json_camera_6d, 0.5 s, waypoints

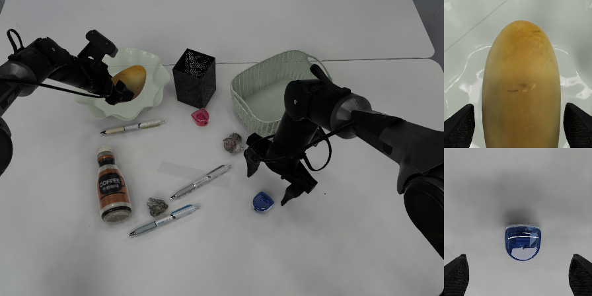R 91 69 690, -18 65 74, 71 61 -36, 75. L -242 -142 837, 36 8 93, 75 57 -34, 68. Camera 695, 0 -51 -86
{"right": {"position": [0.091, 0.069, 0.690], "rotation": [0.680, -0.455, 0.575, 0.710, 0.606, -0.360], "gripper": 0.075}, "left": {"position": [-0.242, -0.142, 0.837], "rotation": [0.560, -0.815, -0.149, 0.745, 0.574, -0.339], "gripper": 0.068}}

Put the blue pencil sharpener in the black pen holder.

{"right": {"position": [0.092, 0.098, 0.728], "rotation": [0.687, -0.443, 0.576, 0.704, 0.604, -0.375], "gripper": 0.058}, "left": {"position": [-0.248, -0.154, 0.803], "rotation": [0.559, -0.816, -0.150, 0.746, 0.573, -0.340], "gripper": 0.068}}
